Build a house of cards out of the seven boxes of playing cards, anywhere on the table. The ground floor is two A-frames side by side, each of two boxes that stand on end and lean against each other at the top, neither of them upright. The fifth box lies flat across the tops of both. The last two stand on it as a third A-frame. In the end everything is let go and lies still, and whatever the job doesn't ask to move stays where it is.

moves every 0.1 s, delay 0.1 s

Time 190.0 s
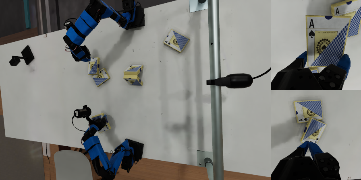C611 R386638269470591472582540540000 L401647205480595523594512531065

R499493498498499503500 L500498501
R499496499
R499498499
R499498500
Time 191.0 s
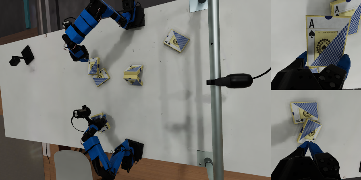C611 R386636268467589469580544540004 L400646206479595524594513531065

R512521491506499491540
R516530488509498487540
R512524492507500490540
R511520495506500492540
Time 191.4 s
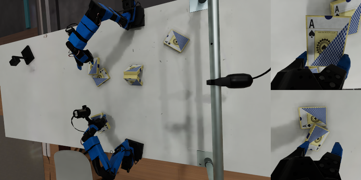C611 R390642265476594474582534547061 L400646206479595524594513531065

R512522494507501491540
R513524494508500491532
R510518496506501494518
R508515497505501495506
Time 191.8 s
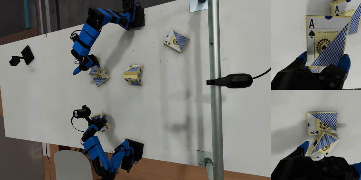C611 R394650262485597481583523550110 L400646206479595524594513531065

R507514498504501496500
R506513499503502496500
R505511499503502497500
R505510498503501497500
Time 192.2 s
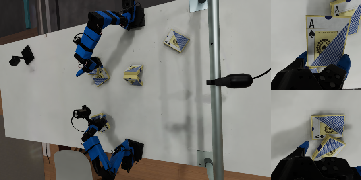C611 R396654262489598486584517551113 L401646206479595524594513531065

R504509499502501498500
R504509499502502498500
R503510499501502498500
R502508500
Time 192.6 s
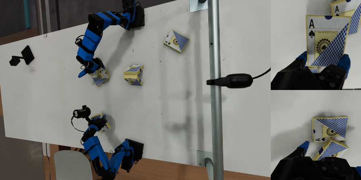C611 R397656261490599487584516552113 L401646206479595524594513531065

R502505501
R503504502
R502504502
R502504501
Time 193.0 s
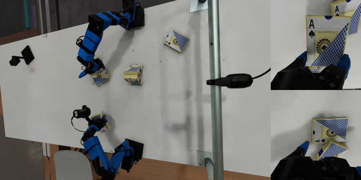C611 R397657260490599486584516552113 L401646206479595524594513531065

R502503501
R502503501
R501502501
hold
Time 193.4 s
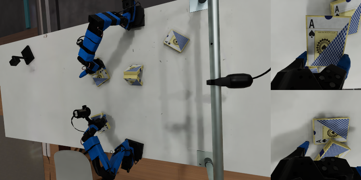C611 R397657260490599487585515551113 L401646206479595524594513531065

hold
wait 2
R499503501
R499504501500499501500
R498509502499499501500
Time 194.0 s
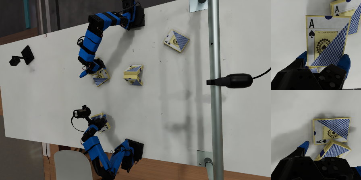C611 R397658260491599487585515551113 L400646206479595524594513531065

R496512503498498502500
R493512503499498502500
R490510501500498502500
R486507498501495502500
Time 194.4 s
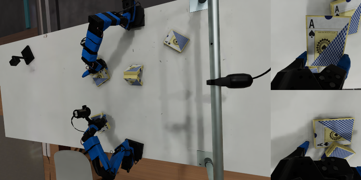C611 R397663261489598486585516551113 L400646206479595524594513531065

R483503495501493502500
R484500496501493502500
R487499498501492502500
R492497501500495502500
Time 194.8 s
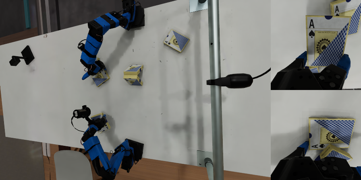C611 R392666260490599488580515559113 L400646206479595524594513531065

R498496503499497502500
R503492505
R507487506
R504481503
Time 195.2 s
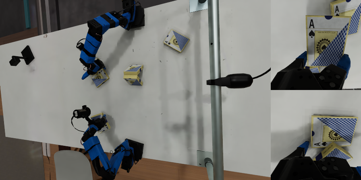C611 R393664261490599488578516560113 L400646206479595524594513531065

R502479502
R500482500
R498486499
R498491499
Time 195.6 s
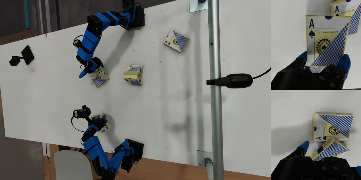C611 R394659262490599488578515560113 L400646206479595524594513531065

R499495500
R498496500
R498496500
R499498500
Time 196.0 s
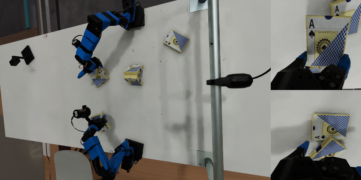C611 R393657262489599487578517560113 L400646206479595524594513531065

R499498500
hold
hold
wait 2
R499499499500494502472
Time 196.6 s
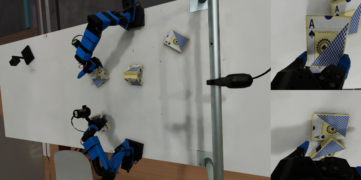C611 R393657262489599487578517561113 L400646206479595524594513531065

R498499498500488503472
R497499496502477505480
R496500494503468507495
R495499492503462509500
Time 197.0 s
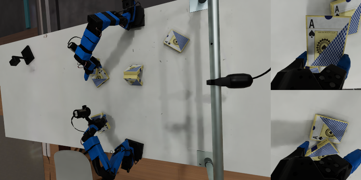C611 R393656261486598484557521580086 L400646206479595524594513531065

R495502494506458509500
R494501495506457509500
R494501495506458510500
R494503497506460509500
